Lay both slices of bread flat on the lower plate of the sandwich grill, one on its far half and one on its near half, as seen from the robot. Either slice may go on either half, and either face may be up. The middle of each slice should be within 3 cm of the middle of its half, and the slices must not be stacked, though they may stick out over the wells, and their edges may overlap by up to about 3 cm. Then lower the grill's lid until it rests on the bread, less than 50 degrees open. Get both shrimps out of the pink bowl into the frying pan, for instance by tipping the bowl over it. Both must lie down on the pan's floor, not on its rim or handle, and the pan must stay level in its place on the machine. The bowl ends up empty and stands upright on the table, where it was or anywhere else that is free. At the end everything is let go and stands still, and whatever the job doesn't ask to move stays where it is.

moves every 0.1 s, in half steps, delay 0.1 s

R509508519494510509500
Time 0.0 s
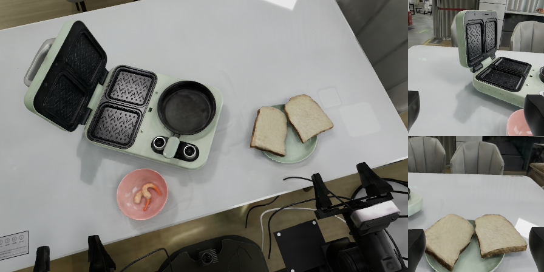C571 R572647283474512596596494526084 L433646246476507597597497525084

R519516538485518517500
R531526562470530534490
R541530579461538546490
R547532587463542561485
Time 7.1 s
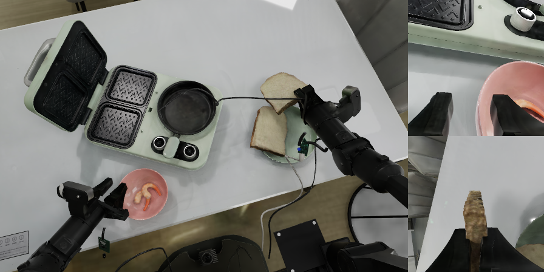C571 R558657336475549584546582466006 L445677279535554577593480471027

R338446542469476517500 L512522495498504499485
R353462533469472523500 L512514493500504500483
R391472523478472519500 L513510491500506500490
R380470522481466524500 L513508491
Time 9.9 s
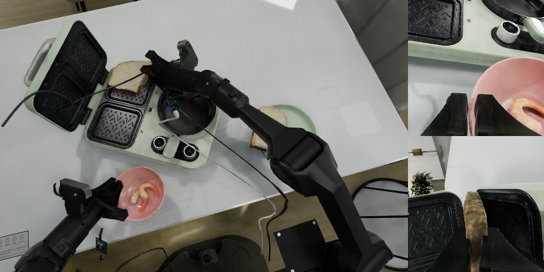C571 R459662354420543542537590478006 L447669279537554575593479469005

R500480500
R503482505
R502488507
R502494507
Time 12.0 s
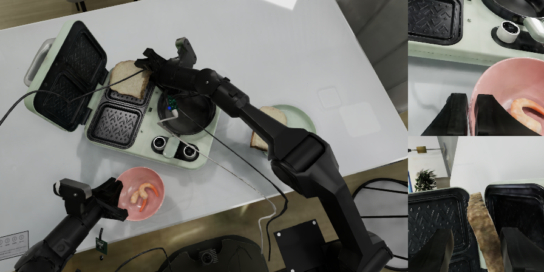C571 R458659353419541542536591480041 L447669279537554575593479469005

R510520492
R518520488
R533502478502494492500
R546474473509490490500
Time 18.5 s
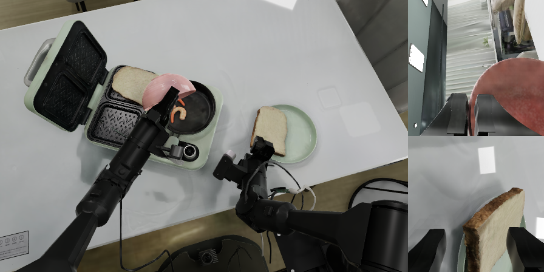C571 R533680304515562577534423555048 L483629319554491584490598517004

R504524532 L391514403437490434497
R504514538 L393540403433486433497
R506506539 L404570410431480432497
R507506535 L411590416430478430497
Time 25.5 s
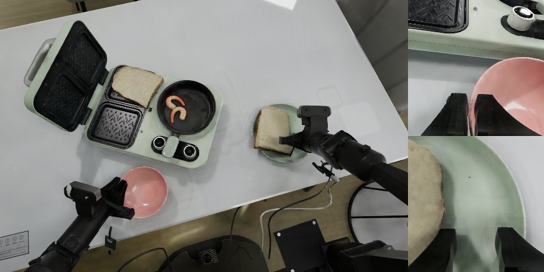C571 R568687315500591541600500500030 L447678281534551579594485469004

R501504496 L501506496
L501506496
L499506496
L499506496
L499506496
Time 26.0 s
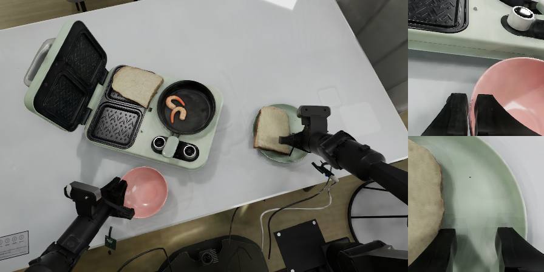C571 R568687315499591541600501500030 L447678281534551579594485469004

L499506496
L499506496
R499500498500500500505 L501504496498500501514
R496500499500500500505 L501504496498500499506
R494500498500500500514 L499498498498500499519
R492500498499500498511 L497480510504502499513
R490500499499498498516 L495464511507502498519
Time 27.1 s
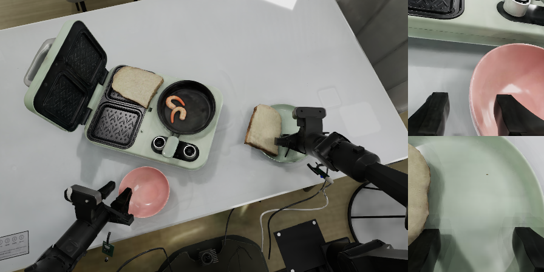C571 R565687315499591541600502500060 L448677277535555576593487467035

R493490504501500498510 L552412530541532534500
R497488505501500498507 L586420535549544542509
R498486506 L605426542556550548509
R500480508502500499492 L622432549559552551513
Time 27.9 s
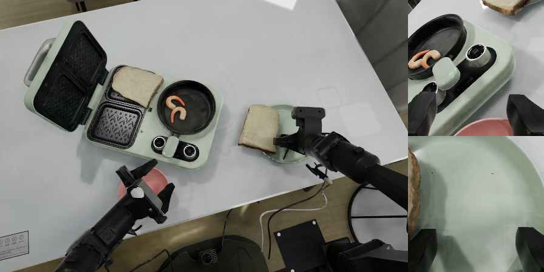C571 R564683314498590543600502499061 L482666285554544572546556431060

R551416501528516505500 L653458561566540547509
R580416496530524504511 L656462566566534547513
R597418493531530502511 L655464570569530545509
R608422491529534499515 L643470571563524542505
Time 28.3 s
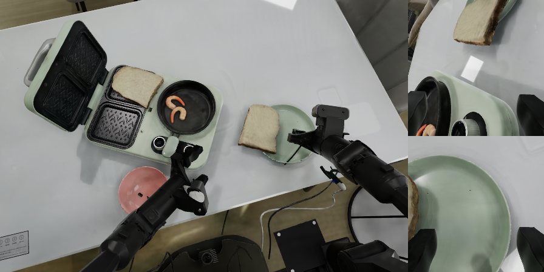C571 R575671313502583555599507487070 L506669293559542569505584445076

R608424491529536499510 L630472572561518537500
R597432495525534498509 L603470565549510525500
R584440495521528497505 L582464557543506518500
R552458499515518498500 L551448542531502502500
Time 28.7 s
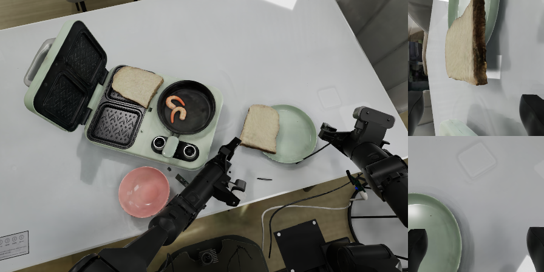C571 R589663311512576564595510470082 L521676300557542570478591464076

R526474503509506496500 L532434529523500492500
R509484506505500497500 L519422522517498484500
R504486507505498497500 L516422517515498483500
R504486509505498497500 L516422517515498483500
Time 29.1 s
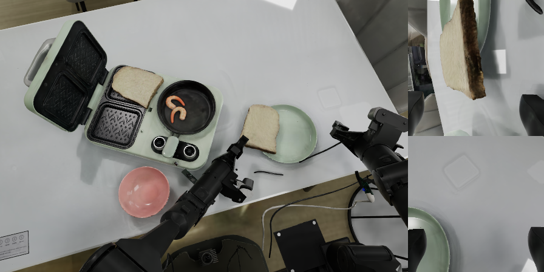C571 R593660310516574565593511465083 L524679303556542571472591469076

R504486509505498497500 L517422515515498481500
R502488509 L515430512513498483500
R502488509 L512442509510500486500
R500488508 L507462506506500491500
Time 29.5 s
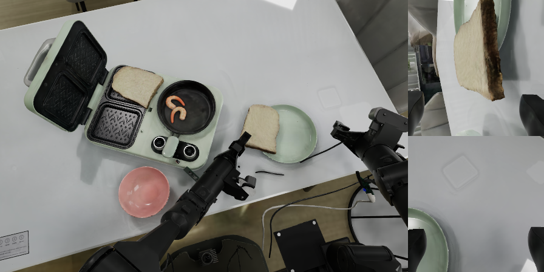C571 R594660310516574565593511465083 L526673304557537573476593472076

R500490508 L503480503503500495500
R498494506 L500494500
R499496504
hold
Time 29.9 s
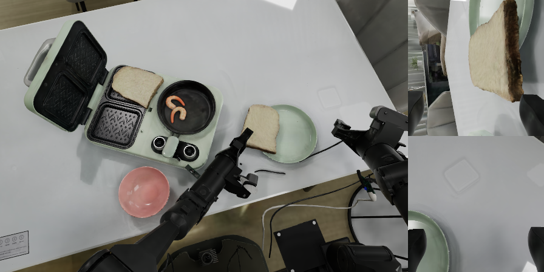C571 R594659311516573566593511465083 L526670305558533574479594474076

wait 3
L506514500499500504500
L512526501
L518540503498502508500
L521552506496500507500
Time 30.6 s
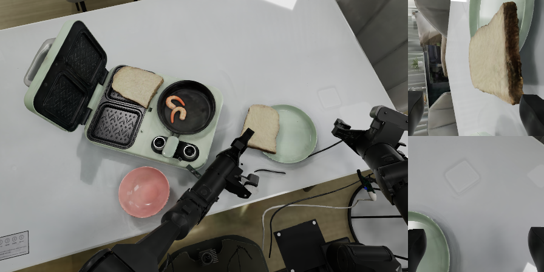C571 R594659311516573566593511466083 L527670305558534574478594474076

L522550510496500507500
L523544516497500505500
L524530525
L500500500500500500500
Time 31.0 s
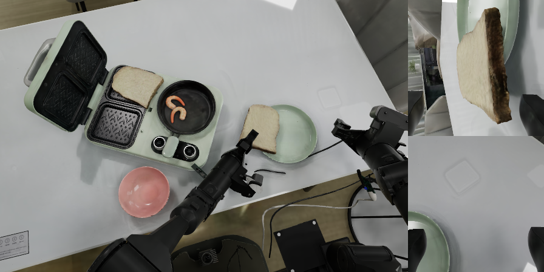C571 R594659311516573566593511466083 L530676306558535573476594474076

L500500500
L494512492
L497508497
L497508497
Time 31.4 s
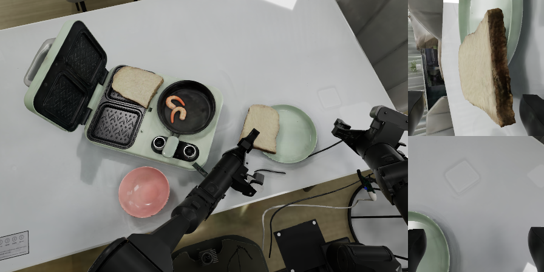C571 R594659311516573566593511466083 L531675307558535573476594475076

L497508497
L497508497
L497508497
L497508497
L496508499
L498506499
L498506499
L498506499
L498506499
L498504499
L498504499
L498504499
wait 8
L499498498
L497494495
L498490493500492500500
L500484494502486499500
L505480495504478499500
L511472497506472500500
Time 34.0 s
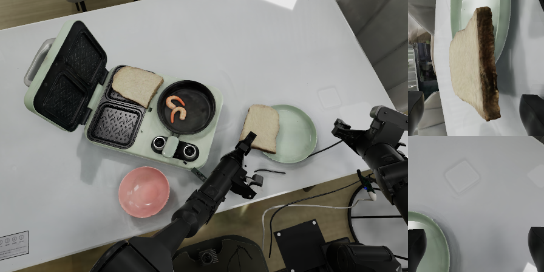C571 R594659311516573566593511466083 L529678305554538575477592469076

L513472499506470500500
L514474504506470500500
L514482508506478500500
L514492510508484502500
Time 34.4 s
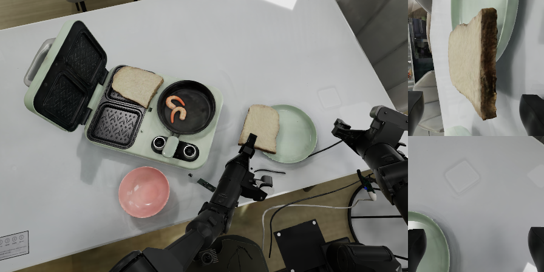C571 R594659311516573566593511466083 L530677303541540582483592464076

L513500514510494503500
L514502516512498503500
L517498523512502503500
L520500526509504505500
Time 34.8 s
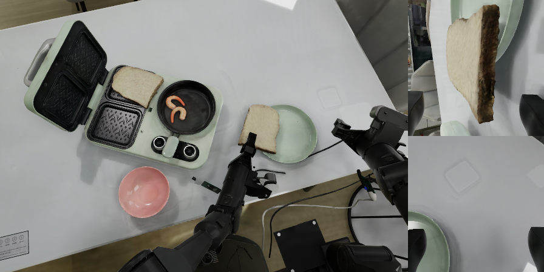C571 R594659311516573566593511466083 L531678305536538585486592464076

L520500532507504504500
L523500537505504505500
L521500537504506507500
L518498532504506507500
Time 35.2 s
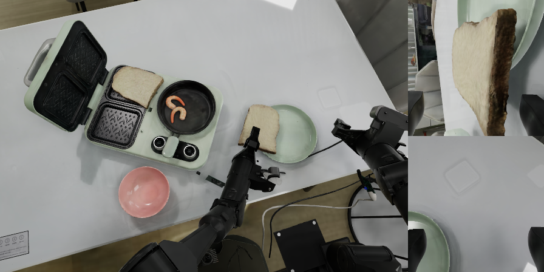C571 R594659311516573566593511466083 L534678310536536586488593466076

L515494523502506507500
L512492516502506507500
L510490509502504507480
L508486508504504507480
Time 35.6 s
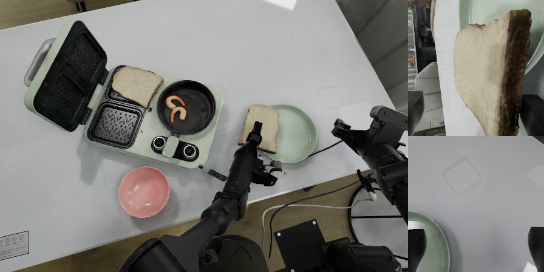C571 R594659311516573566593511466083 L535679313537537585487593465072

L508482508505504505473
L510480509507504506483
L510478509507504504475
L510474509506504502483
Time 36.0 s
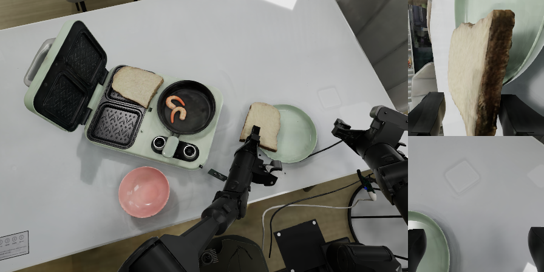C571 R594659311516573566593511466083 L535679313536539585486592464038

L510470509506502500478
L511466511506502500486
L511452511510506501487
L511442511514508504490
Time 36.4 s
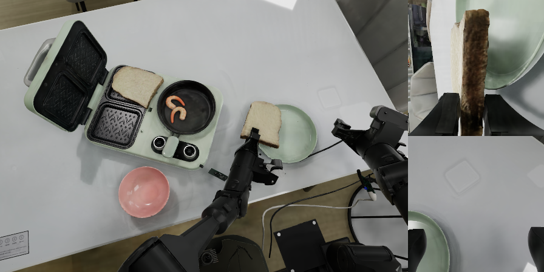C571 R594659311516573566593511466083 L535679313536539585487592463016

L510424509520512503492
L511410507524516502493
L511406505527518501494
L512406503525516498494
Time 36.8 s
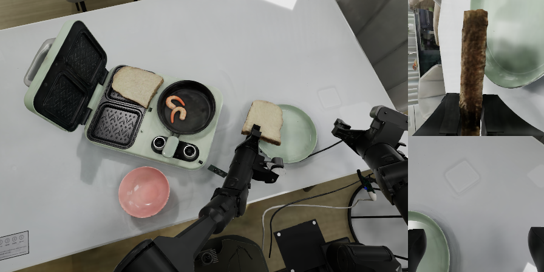C571 R594659311516573566593511466083 L536673314539535585486594468013

L509424505521512497490
L507440504517506498490
L507452506515504500490
L505456505515502500490
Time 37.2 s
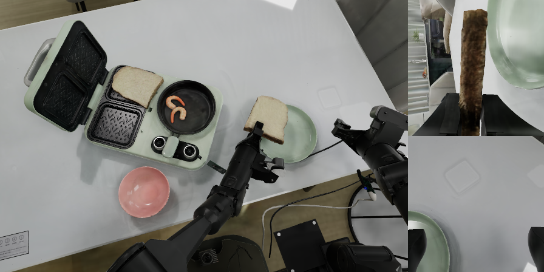C571 R594659311516573566593511466083 L536668314544531584486595472012

L505456505515502500490
L505456505515502500490
L504460507513502499490
L503470505510502501490
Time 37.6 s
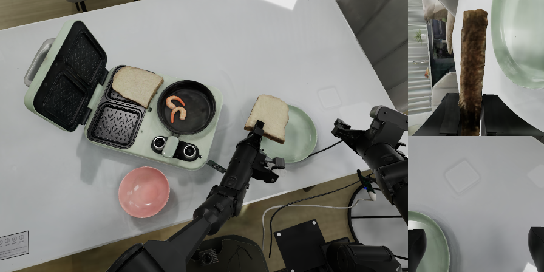C571 R594659311516573566593511466083 L536666314544529585486596474012

L503482503506502500490
L503490505
L501494504
hold
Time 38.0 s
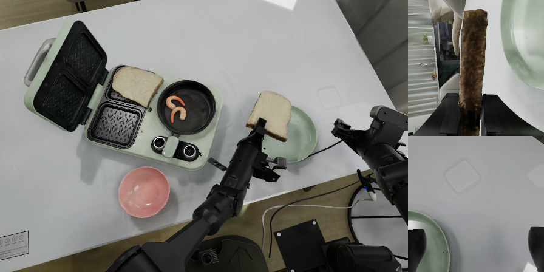C571 R594659311516573566593511466083 L537663314545526585485596478012

hold
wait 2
L474488497502500501490
L447472496506500502490
L410452495510502501490
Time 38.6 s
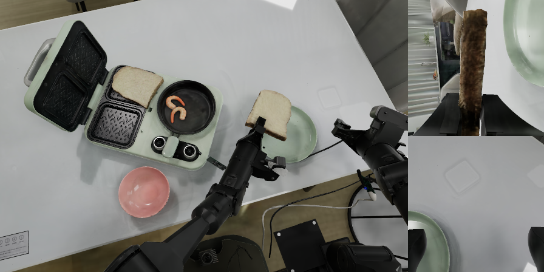C571 R594659311516573566593511466083 L535661315545526585485597479012

L388440495515506500490
L372434491518510501490
L367436487519514499490
L363446486516516500490
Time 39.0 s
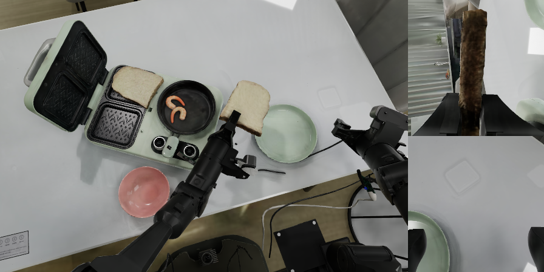C571 R594659311516573566593511466083 L517650314548518586484598488012

L361454484513516499490
L357472485504512501490
L353488484498506499490
L351512485490496499490
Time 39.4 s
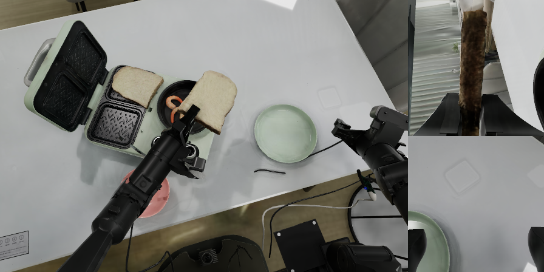C571 R594659311516573566593511466083 L493639313555511583482598499012

L348530489486486498490
L347552492480472497490
L344566494477462494490
L346582496474458489490
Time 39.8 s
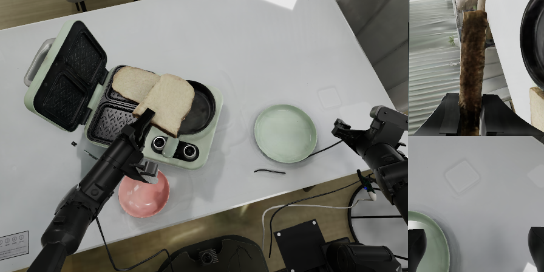C571 R594659311516573566593511466083 L469639310549515586479598495013

L348590497473456486490
L362594498473460486490
L374602500473462485490
L402600501475470485490
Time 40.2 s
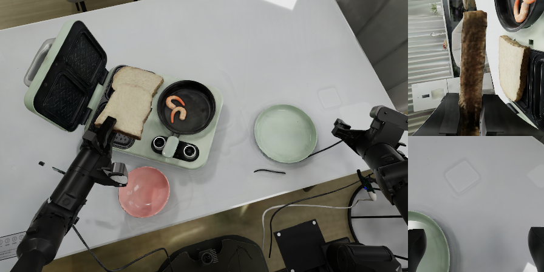C571 R594659311516573566593511466083 L446647309532522592483597483013

L427594503479474486490
L453582506485480488490
L469576508489484489490
L477566508490488489490
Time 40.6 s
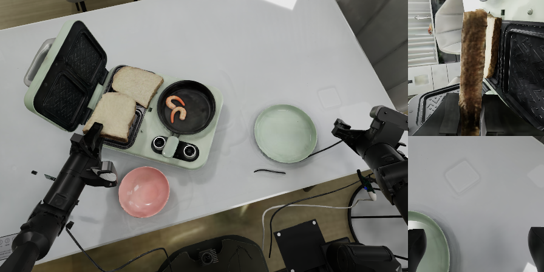C571 R594659311516573566593511466083 L437657309525528593487596475013

L481560509492488492490
L484550506492490492490
L484540504494490492490
L485532502494490492490
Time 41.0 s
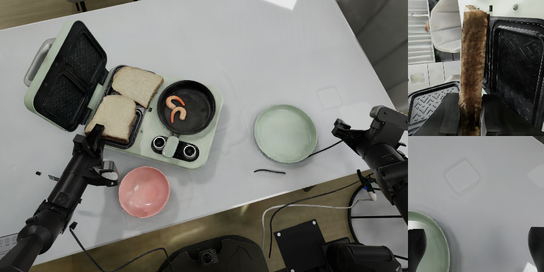C571 R594659311516573566593511466083 L437661310524529593488596474013

L487530503494490492490
L487530503494490492490
L485530502494490492490
L487524501493492494490
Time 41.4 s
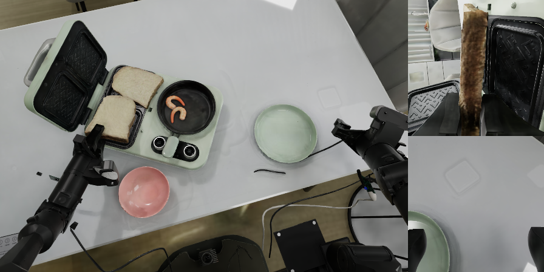C571 R594659311516573566593511466083 L436663310523529593489596473013

L494516498497494497490
L499510498
L499508498
L502504499
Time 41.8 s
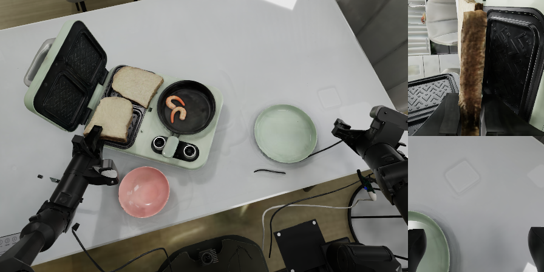C571 R594659311516573566593511466083 L434665310520530593492595471013

hold
L504500499
hold
hold
hold
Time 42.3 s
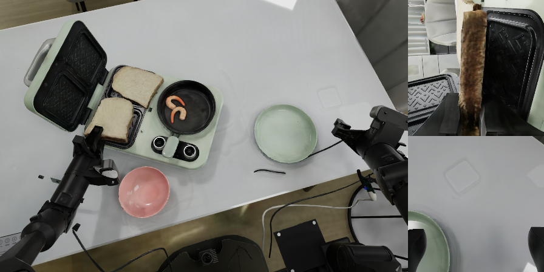C571 R594659311516573566593511466083 L435665310520530593492595471013

hold
L500500500500500500528
L500500500500500500528
L500500500500500500525
L500502500500502500507
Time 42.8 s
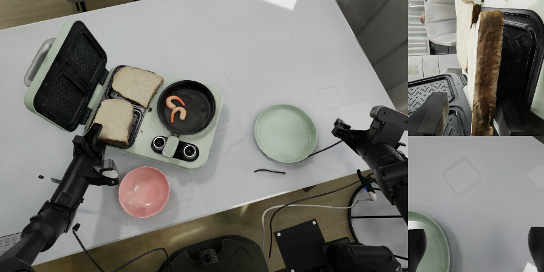C571 R594659311516573566593511466083 L435665310520530593492595471041

L499502496
L499502489
L494500478
L486498467499500498500
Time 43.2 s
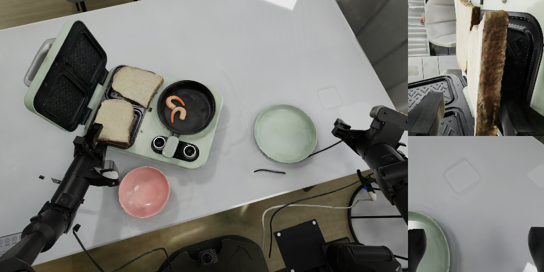C571 R594659311516573566593511466083 L435666309521530593492595471043

L466490458498498493500
L448482455499496487500
L418478458497496479491
L397480460495496472491
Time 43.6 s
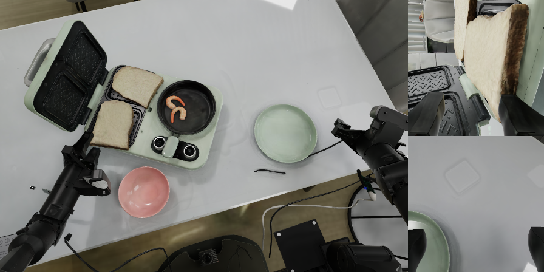C571 R594659311516573566593511466083 L429665303521530593497595470041

L379480474491500471483
L369482488489502472487
L377488511490508483483
L387490528492512492489
